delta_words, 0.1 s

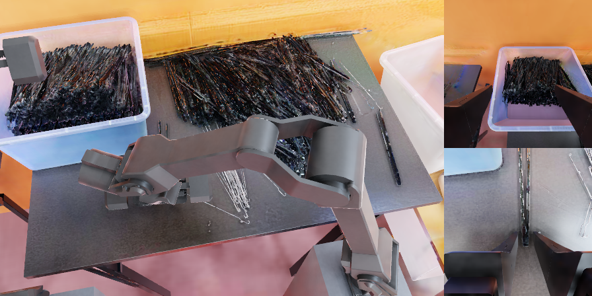R -122 693 330, -4 92 40, 100 0 9, 21. L -357 439 422, -16 66 74, 98 1 20, 86. Camera 708, -1 85 52, 100 1 0

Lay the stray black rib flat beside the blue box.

R down 2 near 1 tipaway 0 close 21 L right 0
